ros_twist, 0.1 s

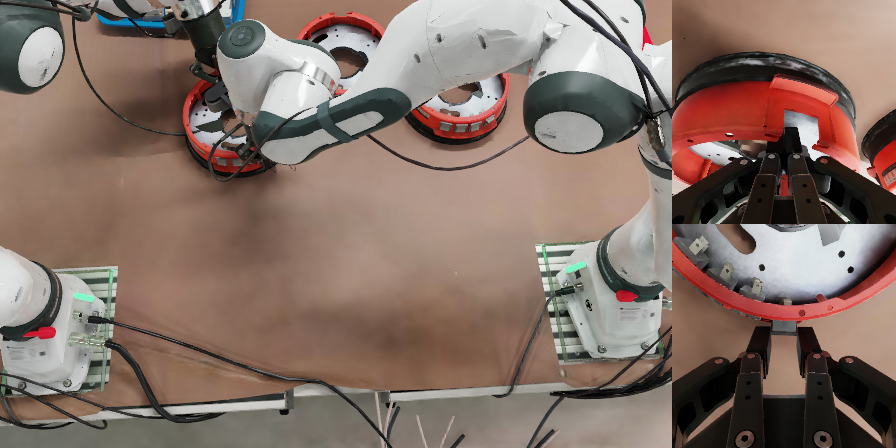R 273 104 64, 0 0 -100, 60 -80 0, 24. L 435 181 48, -44 -23 -87, 49 -87 -2, 0. Camera -249 8 1085, 34 -2 -94, -7 -100 0

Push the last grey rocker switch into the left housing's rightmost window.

right_twist: {linear: {x: 0.008, y: 0.008, z: 0.001}, angular: {x: 0.00, y: 0.00, z: 0.00}}
right_gripper: {position: 0.000}
left_twist: {linear: {x: 0.000, y: 0.000, z: 0.000}, angular: {x: 0.00, y: 0.00, z: 0.00}}
left_gripper: {position: 0.000}
